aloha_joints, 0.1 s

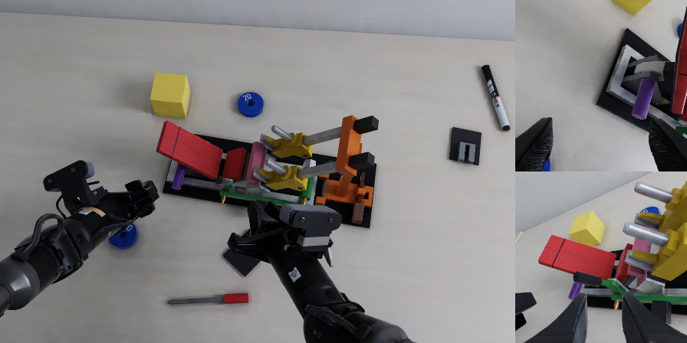R joints 62 94 -37 50 -36 4, 285 7 161, 79 48 -39, 23 -81 -53, 24. L joints -11 81 -25 51 -6 -91, 312 224 96, 66 -20 -72, 28 -83 48, 69. Camera -1 -14 951, 40 4 -91, 10 -99 0
[-0.199, 1.422, -0.441, 0.891, -0.109, -1.591, 0.69, 1.075, 1.639, -0.648, 0.875, -0.628, 0.075, 0.24]

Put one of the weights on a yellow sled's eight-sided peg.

[-0.220, 1.432, -0.445, 0.876, 0.051, -1.600, 0.70, 0.998, 1.514, -0.571, 0.770, -0.567, 0.005, 0.25]
